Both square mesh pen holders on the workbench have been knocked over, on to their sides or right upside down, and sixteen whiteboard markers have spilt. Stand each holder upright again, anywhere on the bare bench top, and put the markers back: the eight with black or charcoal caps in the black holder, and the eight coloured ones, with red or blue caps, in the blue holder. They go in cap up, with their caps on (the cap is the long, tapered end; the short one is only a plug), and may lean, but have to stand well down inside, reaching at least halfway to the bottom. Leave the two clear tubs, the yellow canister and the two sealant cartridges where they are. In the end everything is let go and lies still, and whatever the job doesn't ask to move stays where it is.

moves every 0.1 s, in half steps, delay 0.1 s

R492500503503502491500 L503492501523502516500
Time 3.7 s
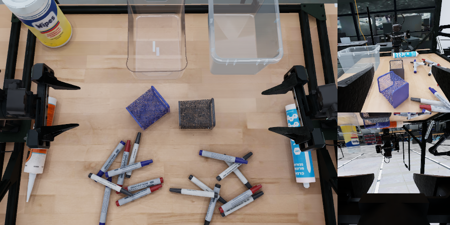C577 R553642284400497492508492401080 L449644285600501503503505400080

R483498507507504483500 L508486502546504531500
R467498508513506474500 L517476503568510545500
R456500511516510467500 L524474503578516556500
R444510510518510463500 L532478504582526558500
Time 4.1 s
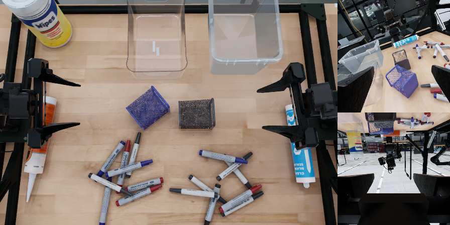C577 R549642285401512496504497400080 L451641286597524501492538408080

R435516511520508462500 L538484503578534560500
R428532509520506462500 L548494506573544559500
R424542506520504462500 L554502504568552560500
R424554506520504462500 L557514509560558558500
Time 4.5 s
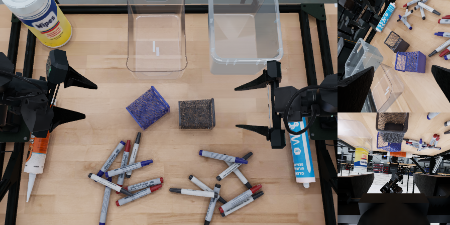C577 R536648287408539504500511401080 L458639287579562500448566446080

R424560506519504465500 L558522506554564560500
R431570506518502466500 L560534509545570559500
R437574505517502469500 L559546508538574559500
R458564502511500478500 L554558511527580557500
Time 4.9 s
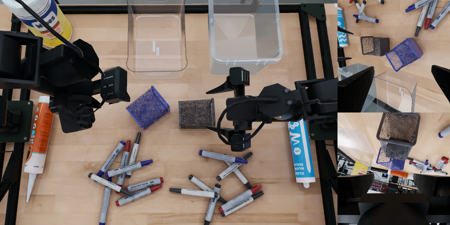C577 R523659288419557511502522402080 L469643288550587497413550495080

R478550503506500488500 L551564511519582555500
R493528500 L542578512508584553500
R498510501 L534586510500586553500
L520580508494566541500
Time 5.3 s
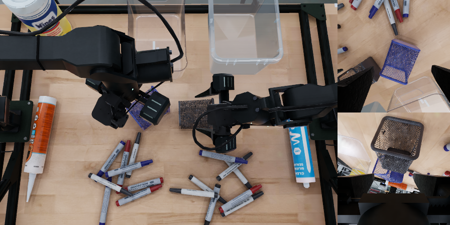C577 R518669288425565514505527404080 L480658291505599490419510557080

L511572505491546528500
L505540504495520513500
L503514501498506504500
hold
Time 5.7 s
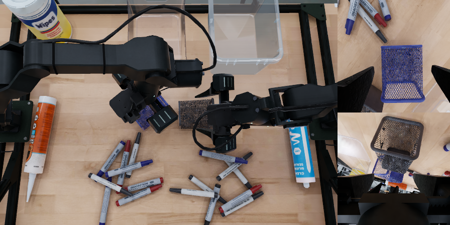C577 R518669288425565514505527404080 L482669291484598486437501578080

hold
hold
L501514502
L501528502
L501536502
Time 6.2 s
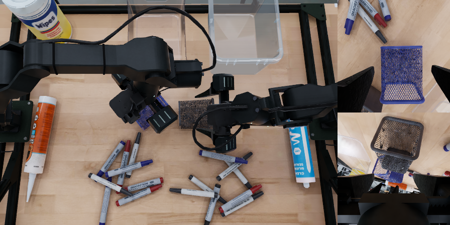C577 R518669288426565514505527404080 L482670291484598486437501577080

L500536500
L500542500
L503550501
L502534499500498500478
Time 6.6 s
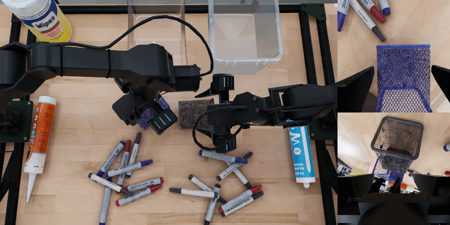C577 R518669288426565514505527404080 L482677292484598486437501577080

L500516500500498500478
L500502500501500502485
L500502500501500502485
L499488498500500500485
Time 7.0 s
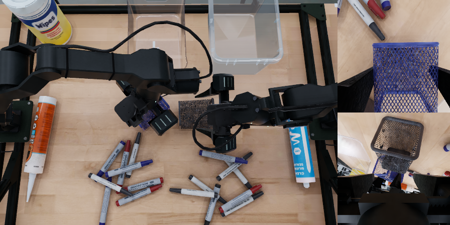C577 R518669288426565514505527404080 L482681292485598486436501577074

L497474499
L504464502515506483490
L508462504529512468490
R497514502 L508480504541516454490
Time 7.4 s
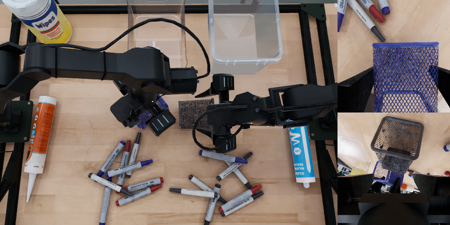C577 R518669288426565514505527404080 L482676291491599492438501579074

R495526506498502501500 L504496502547514448490
R496534512496502501500 L491492497551508443490
R497534517493500500500 L481478494550504439490
R498542508470498499500 L460460489548498435490
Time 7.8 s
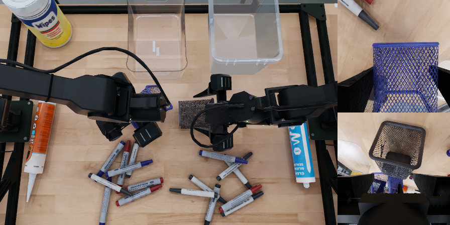C577 R517674290425565514504525403080 L481674291527593524446495584074

R500552500450498498500 L446446486545494432490
R501536494463498499478 L447452505538488435490
R501514497484500499478 L453466520531484439490
R500504500497500499485 L490508538520488462490
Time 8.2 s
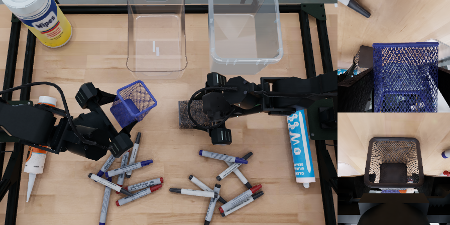C577 R517681290426567498505501400074 L472666291562561549440496580074

R500504500499500498485 L522538546511492478490
R503488501500500500485 L542558546503498491490
R503470501 L546560539504500495490
R503466498519492482490 L535550527
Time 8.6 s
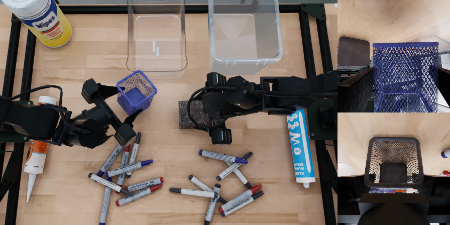C577 R517680290426567497505501400074 L476673299568547556436499577074

R502466496537482465490 L522542514
R510478498552472452490 L509530506
R517490500556468447490 L502522503
R524498500558460443490 L498512504
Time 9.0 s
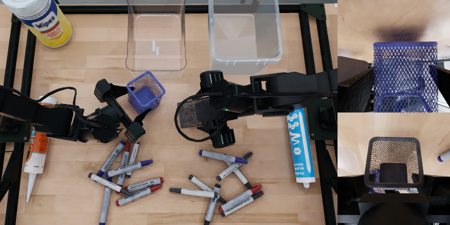C577 R518674289445583507523523405074 L480681301569547555438499578074

R528502502558456443490 L498504504
R531502503557450441490
R533502502555448440490
R531504503552446437490
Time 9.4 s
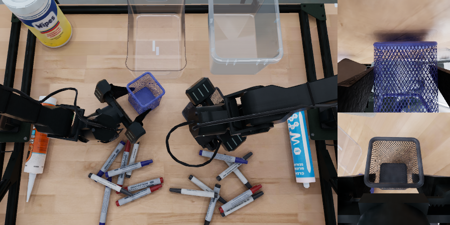C577 R524674289475593528564538433074 L480682301569547556437499578074

R528504505552444437490
R525508505549442434490
R522512504548442433490
R513524501533458450490
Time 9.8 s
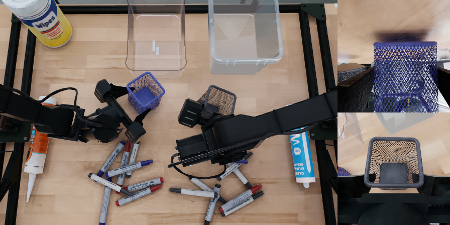C577 R529675290499584554596517476074 L480682301569547556437499578074

R507534503521472471490
R500532500509488489490
R500522500504496495490
R499508503
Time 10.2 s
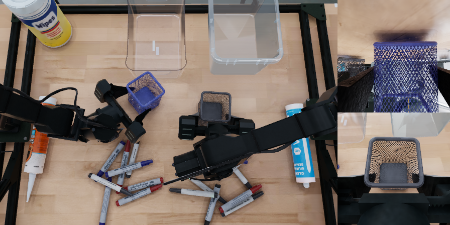C577 R530680290503576565600500495074 L480682302569547556437499578074

hold
hold
hold
hold
